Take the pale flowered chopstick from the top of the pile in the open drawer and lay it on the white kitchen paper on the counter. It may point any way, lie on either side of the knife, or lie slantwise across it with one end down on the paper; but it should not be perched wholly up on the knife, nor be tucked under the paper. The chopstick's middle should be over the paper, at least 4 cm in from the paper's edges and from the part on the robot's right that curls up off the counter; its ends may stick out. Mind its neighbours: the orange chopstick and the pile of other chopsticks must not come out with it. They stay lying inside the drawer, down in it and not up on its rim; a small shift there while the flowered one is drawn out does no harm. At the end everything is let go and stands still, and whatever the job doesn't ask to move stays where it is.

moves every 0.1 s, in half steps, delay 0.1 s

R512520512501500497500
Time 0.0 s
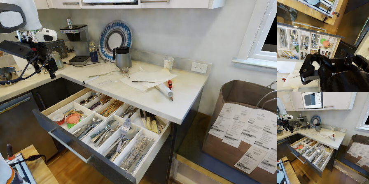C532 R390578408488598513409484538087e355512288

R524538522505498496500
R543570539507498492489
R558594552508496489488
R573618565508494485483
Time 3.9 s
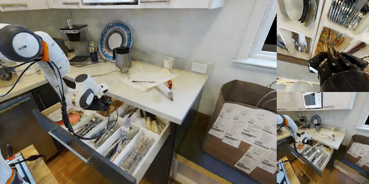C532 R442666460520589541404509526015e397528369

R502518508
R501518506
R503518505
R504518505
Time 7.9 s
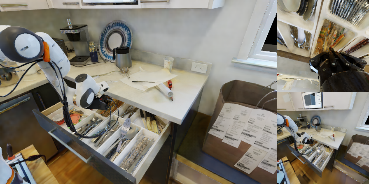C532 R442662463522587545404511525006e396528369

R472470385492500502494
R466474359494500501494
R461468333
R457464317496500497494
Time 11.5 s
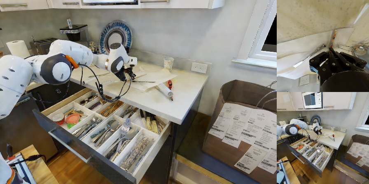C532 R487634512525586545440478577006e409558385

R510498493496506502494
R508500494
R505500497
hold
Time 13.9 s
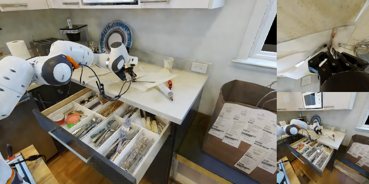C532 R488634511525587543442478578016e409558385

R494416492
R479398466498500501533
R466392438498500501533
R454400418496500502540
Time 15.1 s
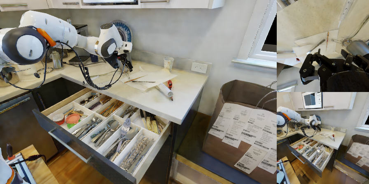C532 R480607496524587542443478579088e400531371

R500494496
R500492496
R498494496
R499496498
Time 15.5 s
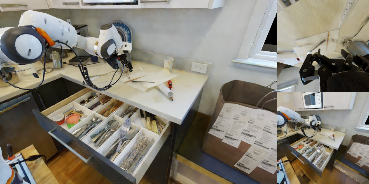C532 R480607496525587543442478578088e400531371

hold
hold
hold
hold
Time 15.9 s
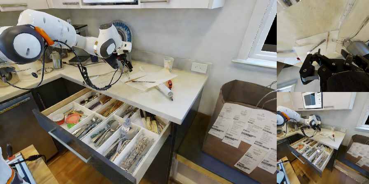C532 R479607496525587543442478578088e400530371

hold
hold
hold
hold
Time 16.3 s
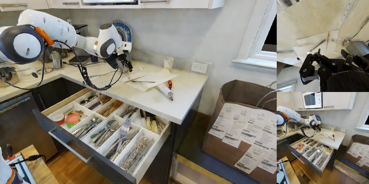C532 R479607496525587543442478578088e400530371

hold
hold
hold
hold
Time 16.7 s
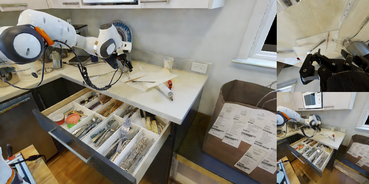C532 R479607496525587543442478578088e400530371

hold
hold
hold
hold
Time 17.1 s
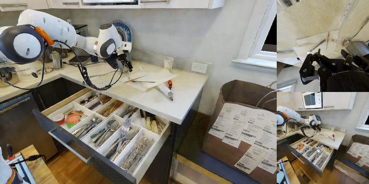C532 R479607496525587543442478578088e400530371

done
